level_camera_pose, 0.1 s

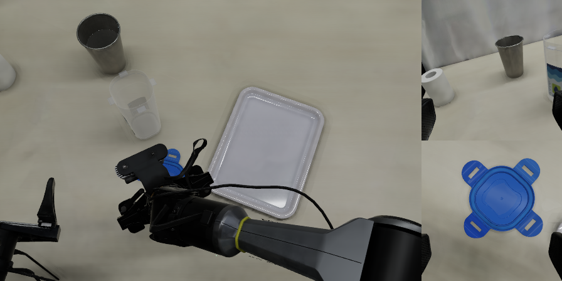R -85 691 155, -18 93 32, 89 1 46, 99. L -298 573 144, 3 21 98, 98 19 -7, 99. Camera 782, 0 94 35, 100 0 0
R479673289482593532589501546099 L425643286503521598598519493099

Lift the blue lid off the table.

R477675289484594530588500547099
